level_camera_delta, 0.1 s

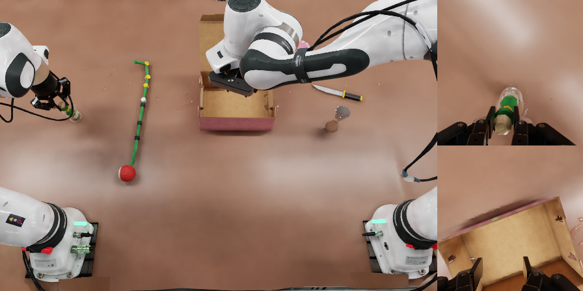R 50 836 521, -1 100 -2, -94 0 35, 56. L -550 924 524, -3 100 -1, 68 3 73, 27. Camera 1020, -1 93 37, 100 1 0

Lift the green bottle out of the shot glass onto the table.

R593475532502528499515 L508499500501501496473
